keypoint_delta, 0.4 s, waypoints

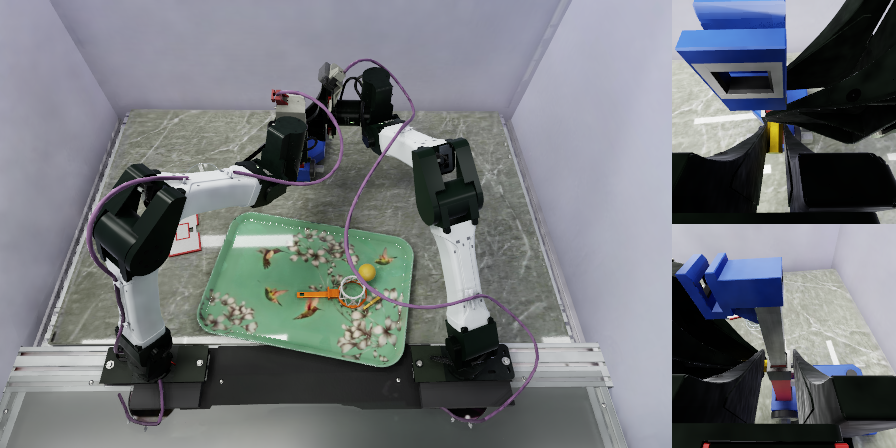R -77 687 697, -100 2 5, 5 4 100, 30. L -84 707 670, 5 26 96, 100 0 -5, 15. Camera 878, 1 85 53, 100 -1 0

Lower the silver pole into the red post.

R503490499500498495500494504 L501499499487498501514498499
